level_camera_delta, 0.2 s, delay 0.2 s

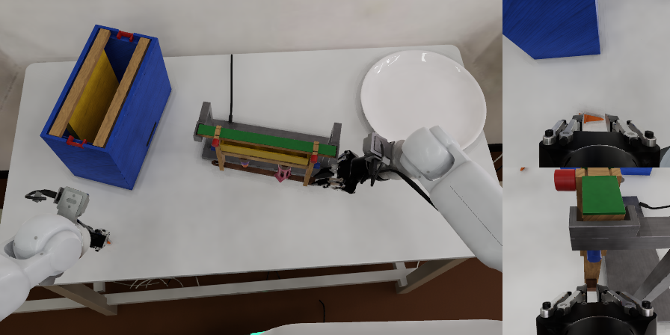R 147 1024 420, -61 78 13, 20 0 98, 16. L -332 1010 293, -1 95 31, 95 11 -29, 34. Camera 1081, 0 91 40, 100 0 0

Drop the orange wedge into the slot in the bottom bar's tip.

R500500500500500500484 L486496500491511500499
